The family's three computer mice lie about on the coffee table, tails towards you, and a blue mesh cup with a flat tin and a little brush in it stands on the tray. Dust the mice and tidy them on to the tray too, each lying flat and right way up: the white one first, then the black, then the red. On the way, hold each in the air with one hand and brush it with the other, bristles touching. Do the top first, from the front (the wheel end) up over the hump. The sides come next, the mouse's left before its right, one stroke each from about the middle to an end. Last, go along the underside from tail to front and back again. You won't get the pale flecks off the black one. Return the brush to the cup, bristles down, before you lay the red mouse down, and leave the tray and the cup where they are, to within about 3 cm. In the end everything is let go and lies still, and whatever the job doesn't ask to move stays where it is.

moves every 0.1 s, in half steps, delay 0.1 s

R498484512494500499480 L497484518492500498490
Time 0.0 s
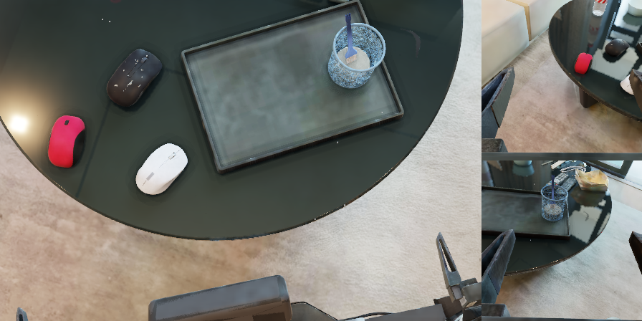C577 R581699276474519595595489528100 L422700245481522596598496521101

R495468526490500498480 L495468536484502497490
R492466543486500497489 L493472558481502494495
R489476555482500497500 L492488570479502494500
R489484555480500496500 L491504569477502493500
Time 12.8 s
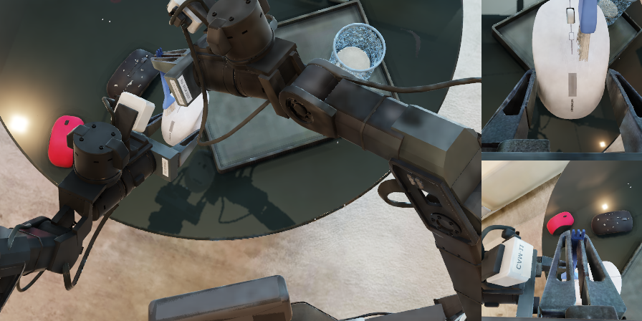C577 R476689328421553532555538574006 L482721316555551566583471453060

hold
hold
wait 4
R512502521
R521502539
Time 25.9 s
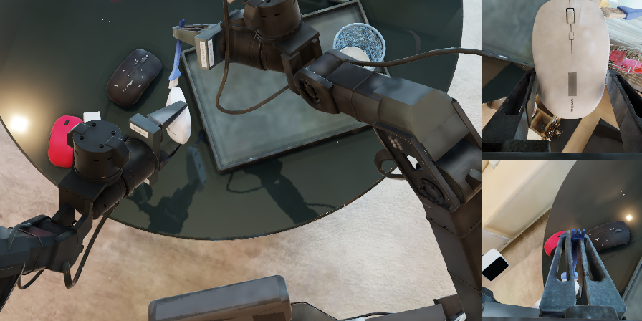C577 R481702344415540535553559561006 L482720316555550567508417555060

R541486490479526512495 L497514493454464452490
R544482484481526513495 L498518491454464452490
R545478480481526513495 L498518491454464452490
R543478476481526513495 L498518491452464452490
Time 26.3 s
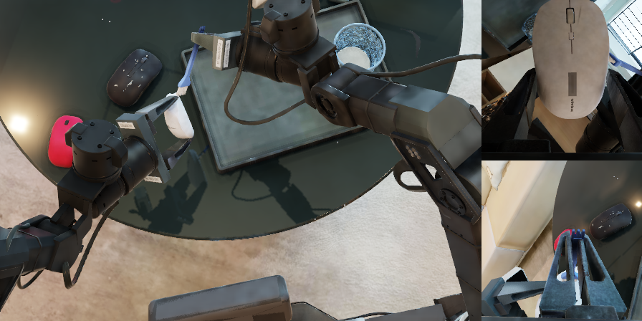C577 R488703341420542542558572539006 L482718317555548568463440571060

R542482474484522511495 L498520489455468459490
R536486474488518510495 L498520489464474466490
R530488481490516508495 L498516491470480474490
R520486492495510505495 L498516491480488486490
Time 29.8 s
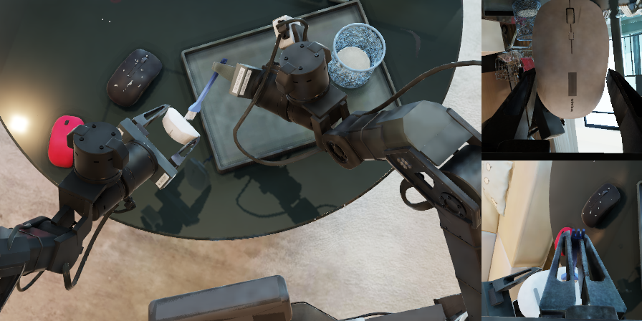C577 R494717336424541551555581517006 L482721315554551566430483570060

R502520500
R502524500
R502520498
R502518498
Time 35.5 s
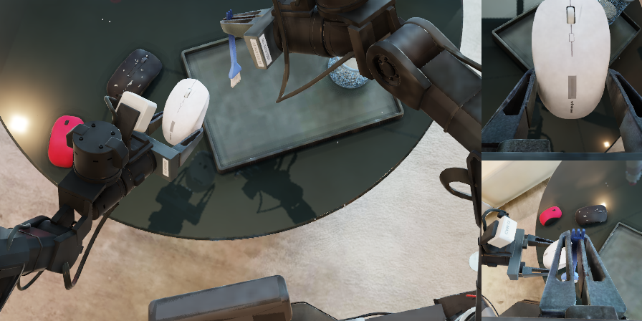C577 R499675333421553530555539574006 L482720316556550566583473451060

R502488509
R502488509
R503490507
R503494505
R502496502
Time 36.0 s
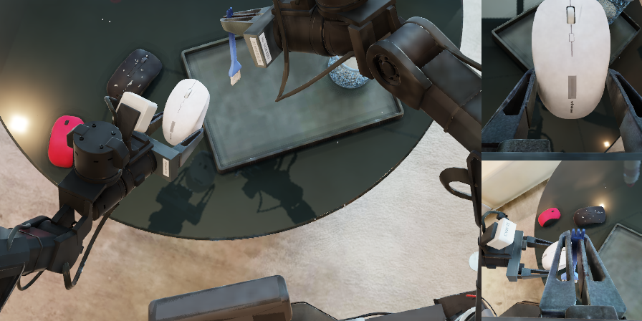C577 R499674334421553531555538574006 L482720316555551566583473451060

R502498502
hold
hold
L506514513499506506490
L511526527498512510490
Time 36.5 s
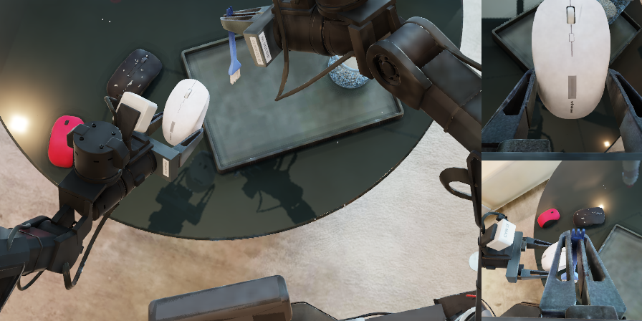C577 R499674334421553532555538574006 L482721316555551566583474450060

L518538544497518514490
L520544555499522518490
L515532548499516514490
L515532548497516514490
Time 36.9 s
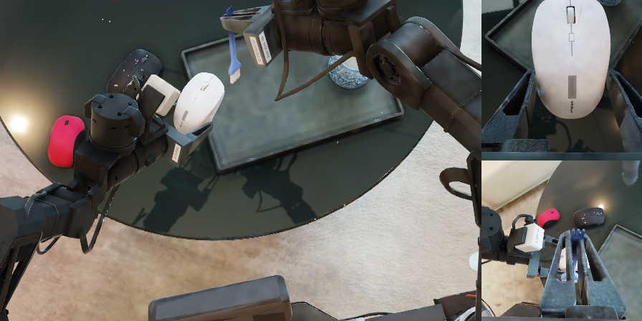C577 R499674334421553532555537574006 L486729323557559557578483440060

L518536552499520516490
L517530550500514512490
L517534548497516514490
L520538553497522516490
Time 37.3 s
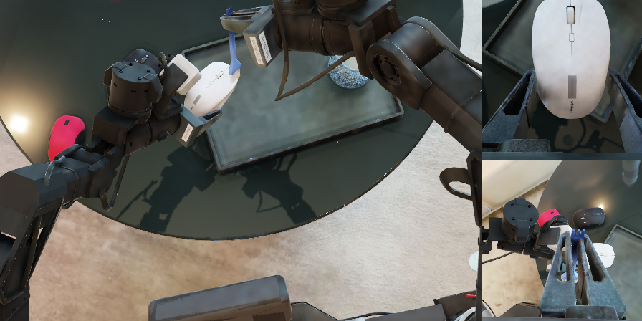C577 R499674334421553532555537574006 L490737331557567548571490430060

L517528550500516512490
L515534548500514512490
L518538552499520516490
L517528548500516512490
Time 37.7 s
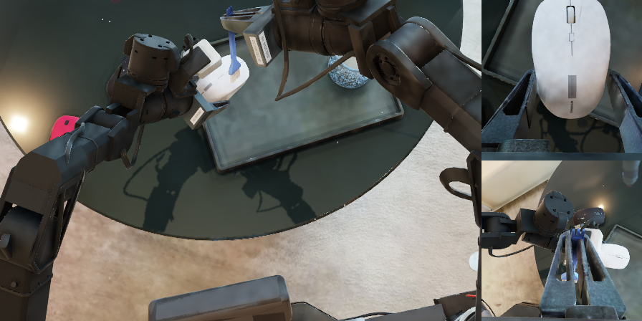C577 R499674334421553532555537574006 L493744339555574539561496421060

L516538542501508506490
L515548540501506504490
L515550540501506504490
L508534522
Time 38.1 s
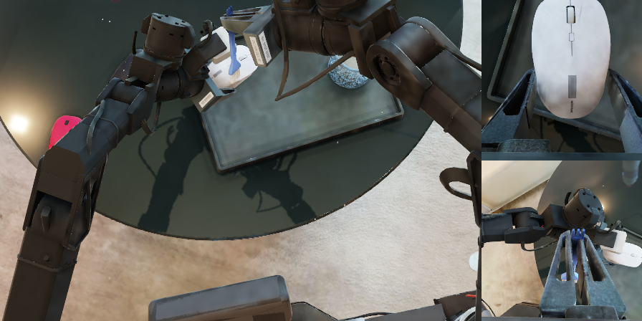C577 R499674334421553532555537574006 L496753347553578535555500417060

L504526513
L502522511
L500524508
L501528504
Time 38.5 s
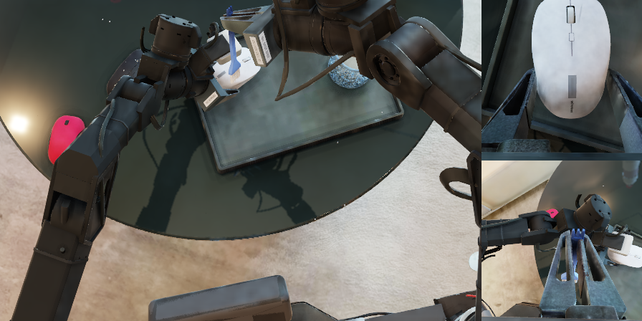C577 R499674334421553532555537574006 L497760349552578534554500416060

L500524502
L499516504
L497512504
L497510506
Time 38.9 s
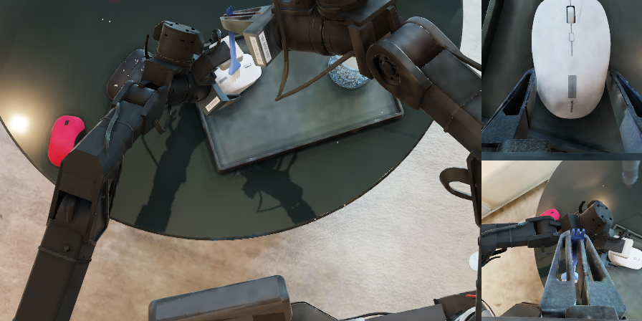C577 R499674334421553532555537574006 L498765348552579533554499416060

L497512506
L497514504
L497508504
L498506502
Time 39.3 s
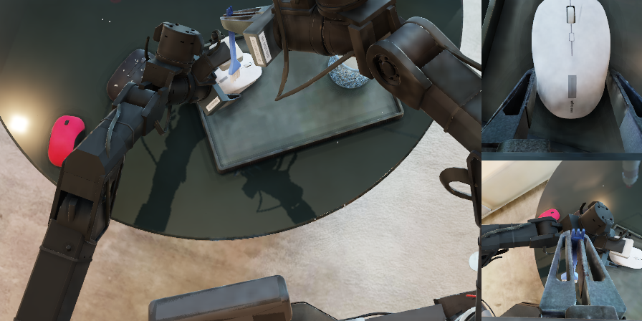C577 R499674334421553532555537574006 L498766349553578534554500416060

L496506501
L496506501
L496506501
L496504499
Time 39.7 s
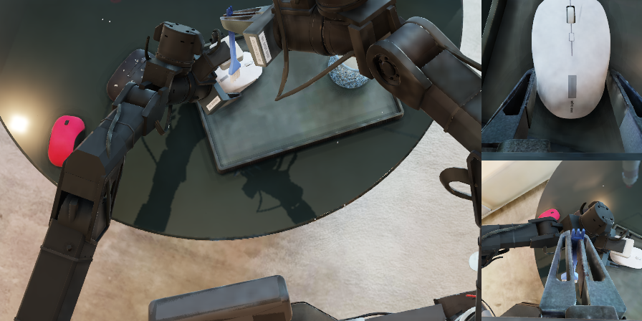C577 R499674334421553532555537574006 L498766349553578534554501416060

L496504499
L496504499
L496504499
L498504500
hold
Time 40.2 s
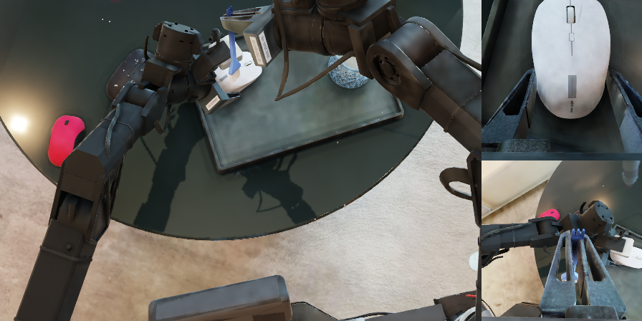C577 R499674334421553532555537574006 L498766350553577534554500416060

hold
hold
L500502498500500500516
L498502498500500500516
